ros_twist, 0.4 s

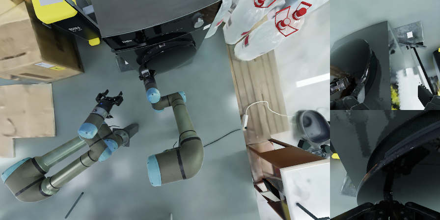R 580 73 563, 65 32 -69, 43 -90 -2, 0. L 401 245 679, 70 -6 -71, 8 100 0, 87. Camera 367 -127 1426, -8 5 -100, 8 -100 -5

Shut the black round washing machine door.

right_twist: {linear: {x: 0.010, y: 0.003, z: 0.000}, angular: {x: 0.00, y: 0.00, z: 0.00}}
right_gripper: {position: 0.000}
left_twist: {linear: {x: 0.000, y: 0.000, z: 0.000}, angular: {x: 0.00, y: 0.00, z: 0.00}}
left_gripper: {position: 0.088}
